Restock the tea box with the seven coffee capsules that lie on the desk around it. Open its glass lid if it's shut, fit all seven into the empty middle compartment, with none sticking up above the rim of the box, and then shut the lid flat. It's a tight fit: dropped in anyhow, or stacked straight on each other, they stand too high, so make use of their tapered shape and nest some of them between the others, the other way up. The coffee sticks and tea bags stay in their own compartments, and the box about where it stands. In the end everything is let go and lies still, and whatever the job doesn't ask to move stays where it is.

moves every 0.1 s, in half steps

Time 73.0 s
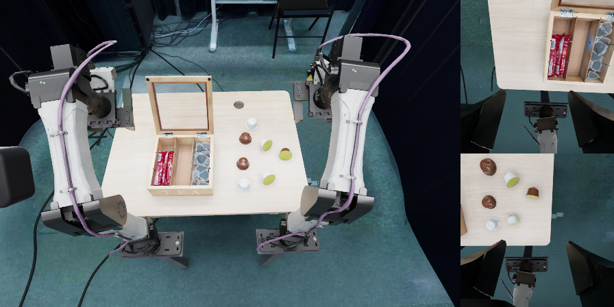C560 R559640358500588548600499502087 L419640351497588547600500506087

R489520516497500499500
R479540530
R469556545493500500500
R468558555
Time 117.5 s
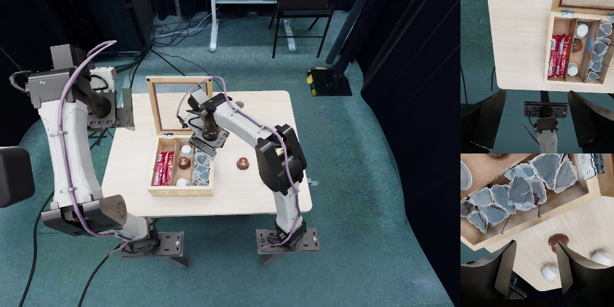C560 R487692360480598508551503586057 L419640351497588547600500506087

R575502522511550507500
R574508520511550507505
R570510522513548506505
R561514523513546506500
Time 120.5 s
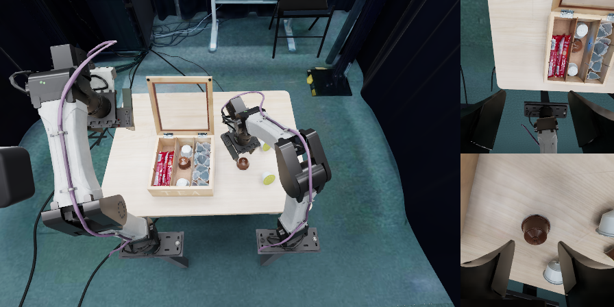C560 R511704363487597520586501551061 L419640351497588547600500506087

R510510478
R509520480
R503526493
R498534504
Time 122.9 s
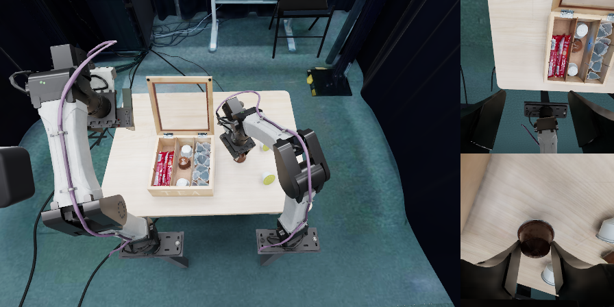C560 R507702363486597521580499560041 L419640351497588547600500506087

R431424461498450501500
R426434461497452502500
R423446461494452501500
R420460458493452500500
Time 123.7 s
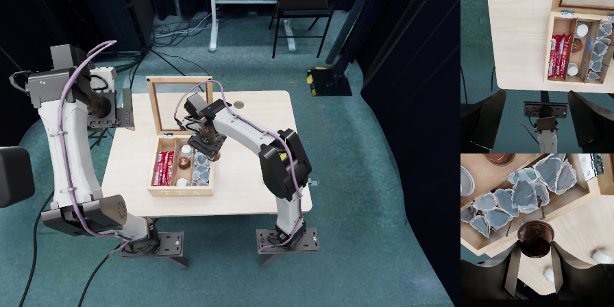C560 R482691357478596515548497587041 L419640351497588547600500506087

R420484458492452498500
R420488455492452498500
R421490457490452499500
R448490462490462499500
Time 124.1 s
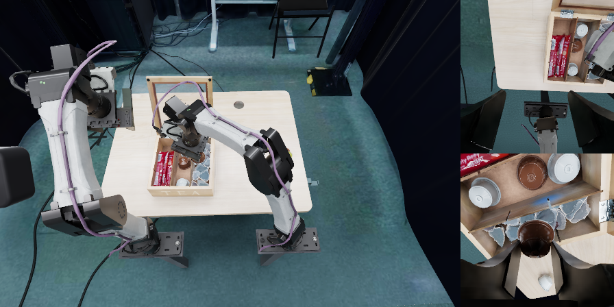C560 R469690355476597511530497595041 L419640351497588547600500506087

R453492463492464498500
R461494463492468498500
R453494466493466500500
R464496466491472501500
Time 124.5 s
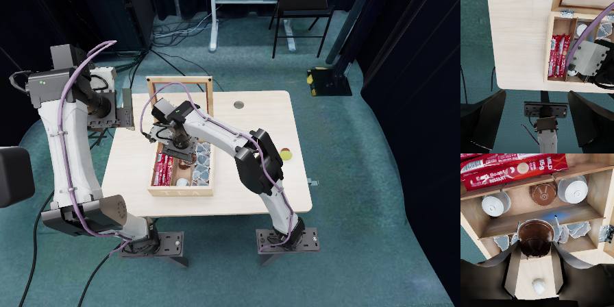C560 R462691353476597508518497598041 L419640351497588547600500506087

R473496468490476499500
R476496470492478498500
R474496469493478500500
R476498465493478500500
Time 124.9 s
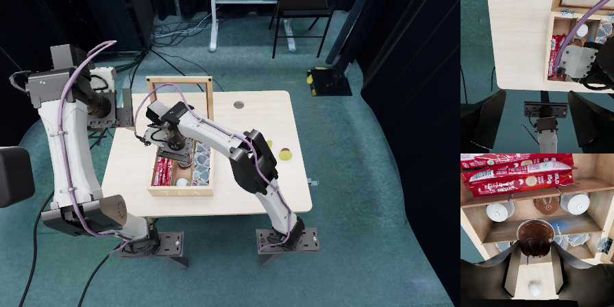C560 R458691352476597506512497599041 L419640351497588547600500506087

R479498466493478500500
R478496472493480500500
R476496473491480501500
R480498472491482501500
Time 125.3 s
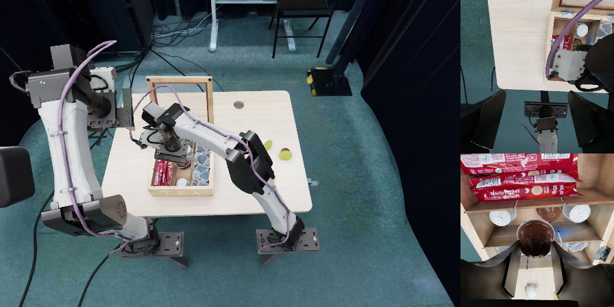C560 R455692352475597505507497600041 L419640351497588547600500506087

R486496471490484499500
R494494471492486498500
R495492473493488500500
R496492472493490500500
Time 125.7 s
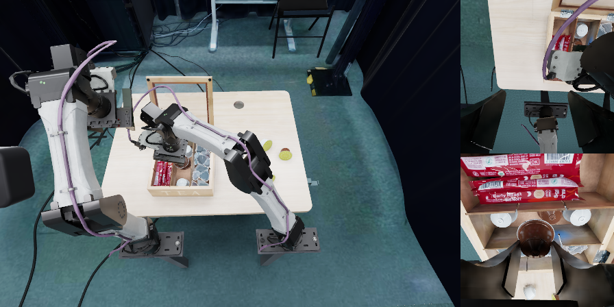C560 R454692351476597504505497600041 L419640351497588547600500506087

R495492473493490500500
R497492476493492500500
R498492485496494500500
R500496493
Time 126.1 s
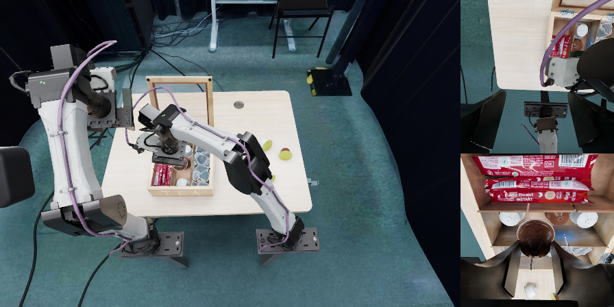C560 R454692348476597500501500600041 L419640351497588547600500506087

hold
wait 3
R500508500
R502518499
R508544497
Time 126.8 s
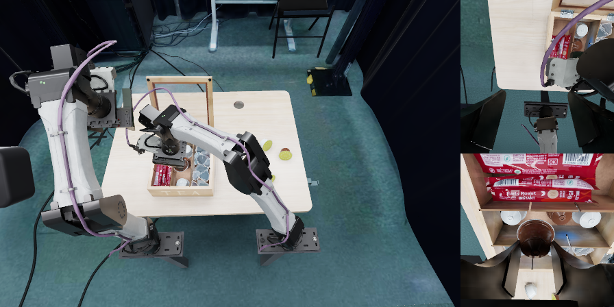C560 R455693347477597498500502600041 L419640351497588547600500506087

R513566499
R508572505503500505500
R500560512506500510500
R500540514508502509500
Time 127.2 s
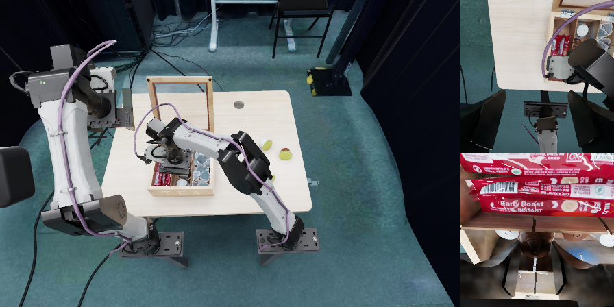C560 R457706346479598496500504600041 L419640351497588547600500506087

R498530515508502509500
R499530513506502506500
R499526510505502504500
R498518508505502504500
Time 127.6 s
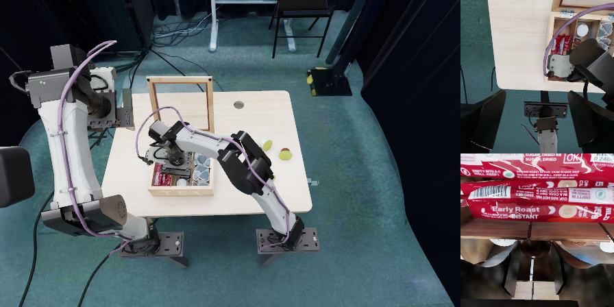C560 R456709347476597498499502600041 L419640351497588547600500506087

R500516507
R500514507
R500512507
R499512506503502501515
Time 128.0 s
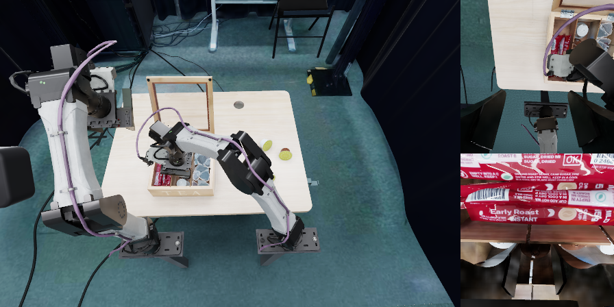C560 R456710347476597498499502600043 L419640351497588547600500506087

R497512507503502501515
R497510507503502501511
R498510504
R499498503
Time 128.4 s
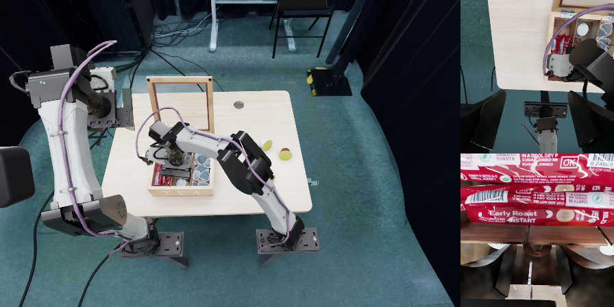C560 R456710347475597499499501600055 L419640351497588547600500506087

R499486503
R498458504
R499432503
R501414502
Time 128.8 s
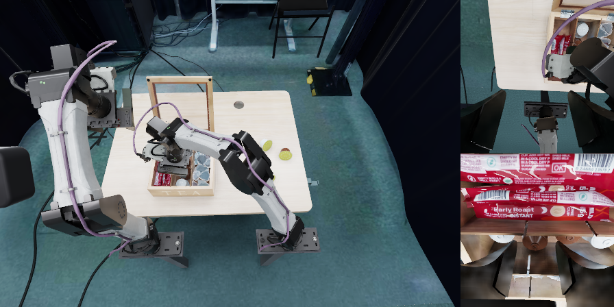C560 R454704348474597500499500600055 L419640351497588547600500506087

R508410497
R526412493498512501500
R539414490498524504500
R562426490498532508500
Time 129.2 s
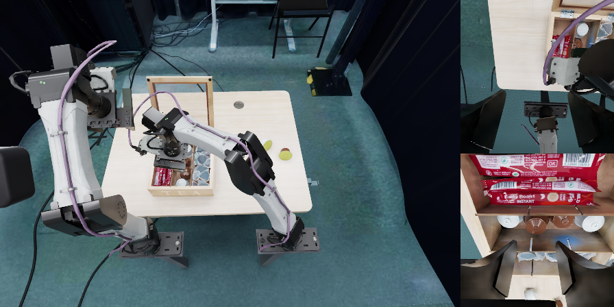C560 R455693347474596500502501600055 L419640351497588547600500506087

R575426491501538513500
R589442499503542517500
R584456509507544522500
R576472512508544524500
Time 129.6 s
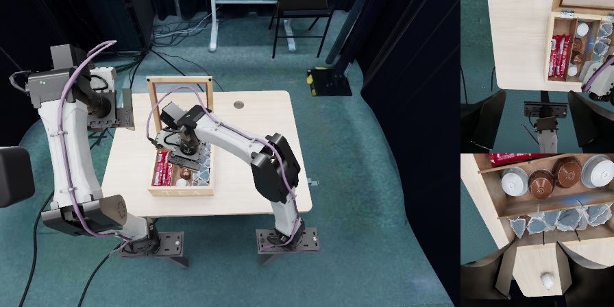C560 R471687344472596503519502598055 L419640351497588547600500506087

R568478514511542526500
R563482517514542526505
R563484517515542528505
R562486520517542527505
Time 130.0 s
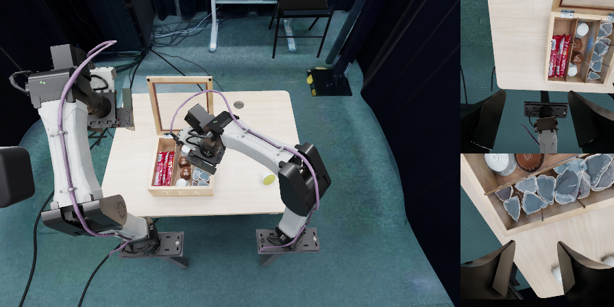C560 R484687343467594511536502593060 L419640351497588547600500506087

R563488522517542527500
R563492522519540526500
R566494522520540525500
R566498522520540525500
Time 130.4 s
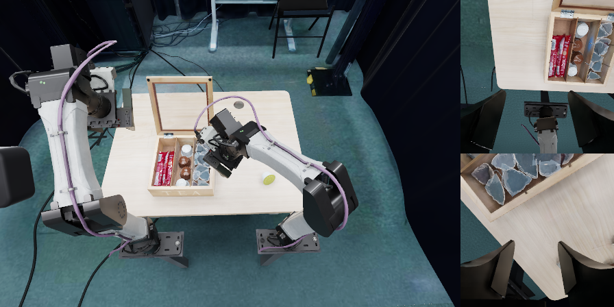C560 R497688342463591521552502585062 L419640351497588547600500506087

R566498522522540524500
R564502524522540524506
R566502522524540523506
R566506522523540521505
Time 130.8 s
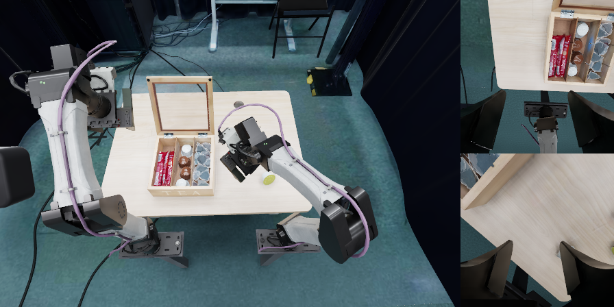C560 R510691342463587533567501574067 L419640351497588547600500506087

R566506522524538520500
R564510524524538520500
R566512522526538519500
R541502524522526517500
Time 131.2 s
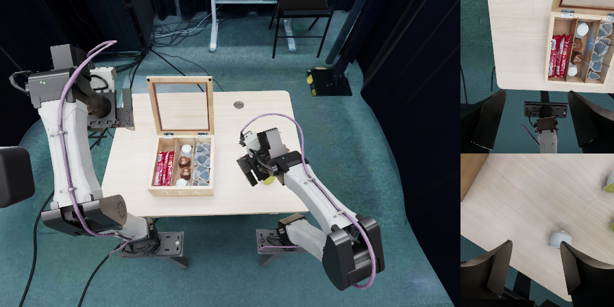C560 R522695341466583544580501561068 L419640351497588547600500506087

R535502525523524514500
R530502526523522514500
R540508522522524512500
R527498524521518511500
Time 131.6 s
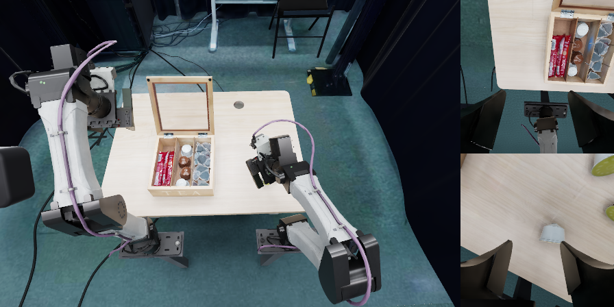C560 R529698341468580551585501552068 L419640351497588547600500506087

R519496526521514508506
R515498524521514508506
R518502522519514507500
R519500523519514507500
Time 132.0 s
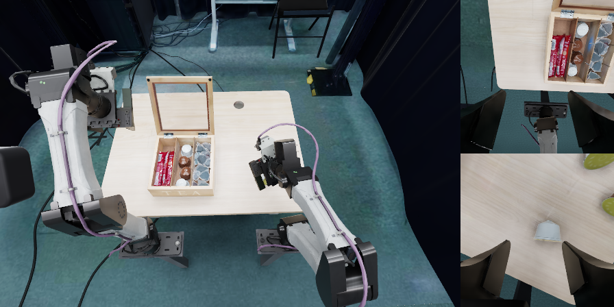C560 R531700341470579554588501548074 L419640351497588547600500506087

R518496524519514507500
R517496523519512507500
R517496523520512506500
R515496524520512506500
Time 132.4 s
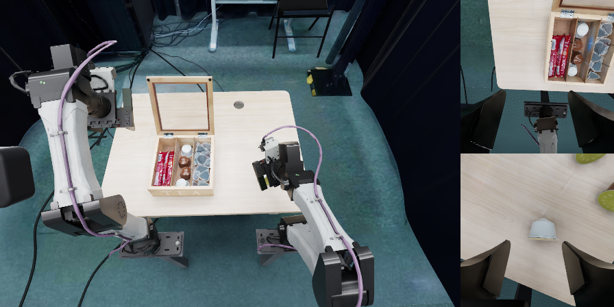C560 R534702341471577556590502544074 L419640351497588547600500506087

R509494522518508506500
R505488523518506506500
R503486524517506504500
R502488522517506504500
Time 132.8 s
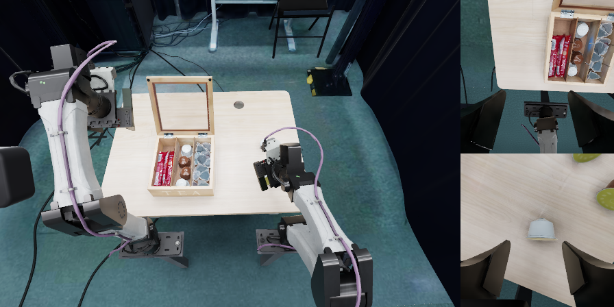C560 R534702341471576558590502543074 L419640351497588547600500506087

R502488522517506504500
R504488521514506503500
R502490518511504503500
R501492513506504501500
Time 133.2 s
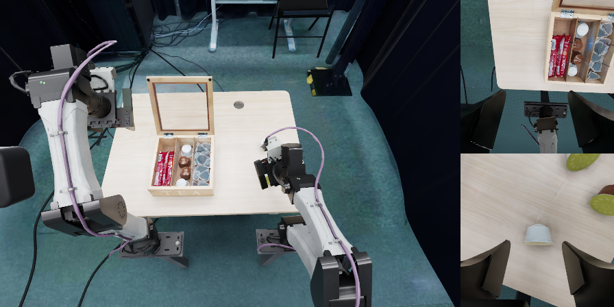C560 R535701343471573562591500542074 L419640351497588547600500506087

R501496506
hold
hold
hold
R507516493
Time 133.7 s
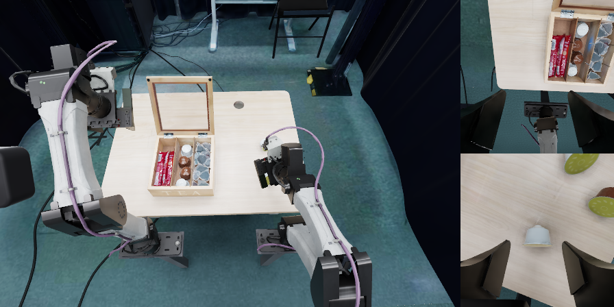C560 R535701344471572563591501541074 L419640351497588547600500506087

R512532485500502500500
R509550485
R502556492
R497542502
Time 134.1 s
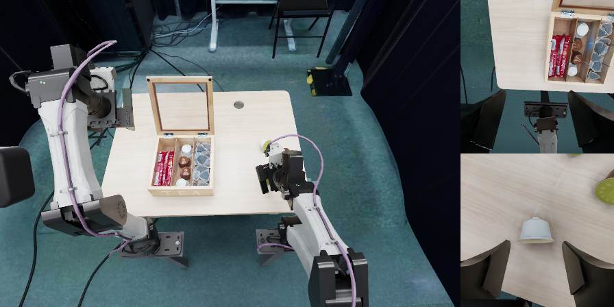C560 R536708341473573563592501538074 L419640351497588547600500506087

R495528508
R494512509
R494504506
R495502503502496499494
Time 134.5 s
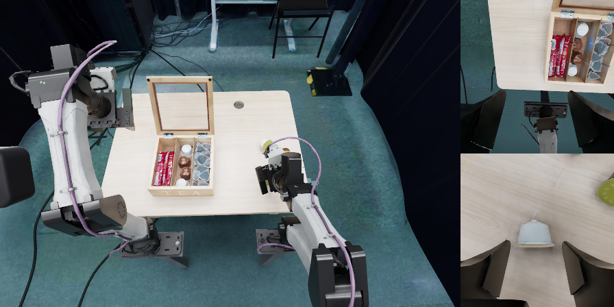C560 R536710342473572564592500538073 L419640351497588547600500506087

R494504499500496500494
R495506496499496498487
R497506495497496499487
R498506497497498499487
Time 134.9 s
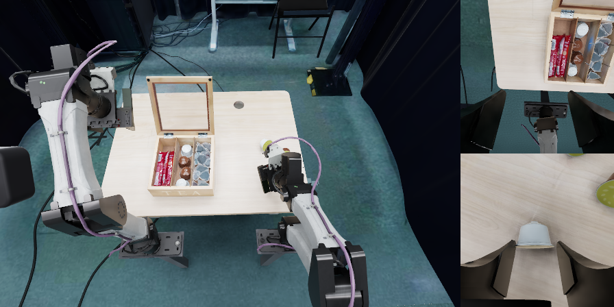C560 R536710343473571565592500538056 L419640351497588547600500506087

R498504497497498499487
R498502497499498498487
R498500497499498498487
R498478497499498498494
